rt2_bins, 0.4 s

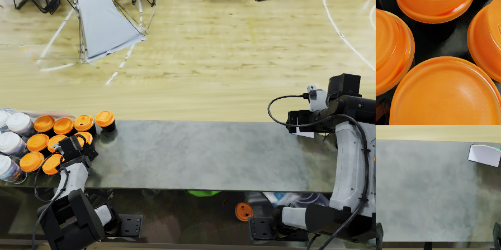R 270 -353 304, 46 0 -89, 1 -100 1, 98. L 237 497 80, 42 54 -73, 78 -63 -1, 98. Camera -134 10 890, 56 3 -83, 2 -100 -2

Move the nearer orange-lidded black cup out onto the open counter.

0 128 128 128 128 128 128 0 128 128 128 128 128 128 0
